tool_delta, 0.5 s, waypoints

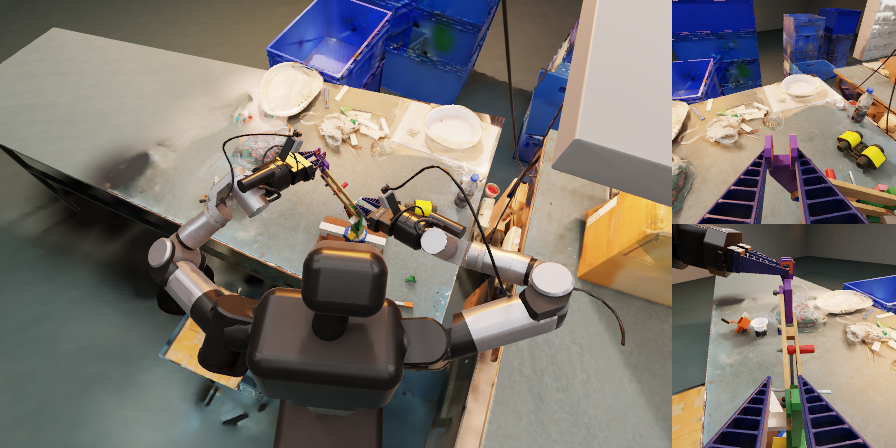R 87 919 589, -70 25 67, 69 2 72, 28. L -42 861 720, 66 27 70, 73 -2 -68, 28. Camera 1221, 1 87 49, 100 -1 0

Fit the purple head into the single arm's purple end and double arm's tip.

R564500599501497498521 L500500500500500500472
